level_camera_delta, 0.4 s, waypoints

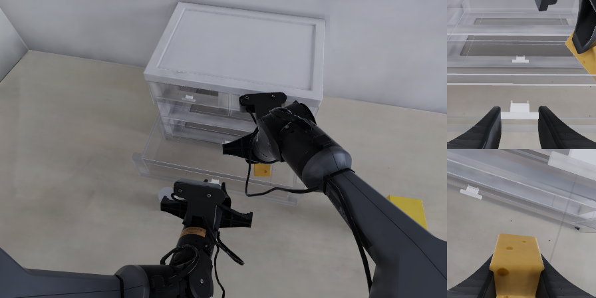R 78 510 308, -2 92 40, 100 -1 7, 26. L -20 525 233, 16 47 87, 98 1 -18, 29. Camera 634, 0 85 53, 100 0 0

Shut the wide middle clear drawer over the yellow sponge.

R501508497498500499498 L500500499500500500494
